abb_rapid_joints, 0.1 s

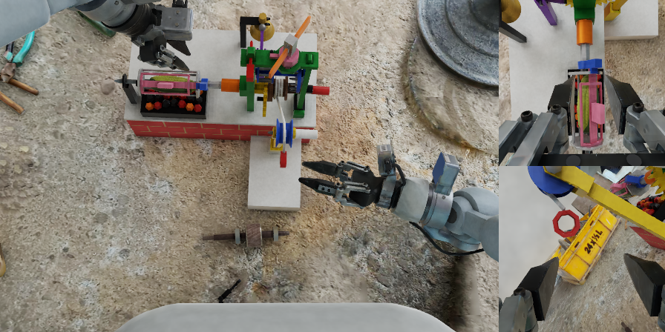R joints -35 36 -54 75 92 15 -61, 346 -89 254, 26 97 -1, 66 -19 -73, 59. L joints -39 -53 100 -80 -53 13 47, 527 118 323, 0 -40 -92, -100 5 -2, 27. Camera 104 12 1201, 26 0 -97, -1 -100 0
T_ROB_R: MoveAbsJ [-35.1,35.5,-53.9,75.2,91.8,14.9,-60.8], vmax, fine, tool0;
T_ROB_R: g_MoveTo 59.4;
T_ROB_L: MoveAbsJ [-38.8,-52.7,99.8,-79.7,-53.4,12.9,47.4], vmax, fine, tool0;
T_ROB_L: g_MoveTo 27.2;

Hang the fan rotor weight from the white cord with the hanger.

T_ROB_R: MoveAbsJ [-35.9,31.9,-55.6,84.5,92.6,11.0,-50.2], vmax, fine, tool0;
T_ROB_R: g_MoveTo 60.4;
T_ROB_L: g_MoveTo 28.0;
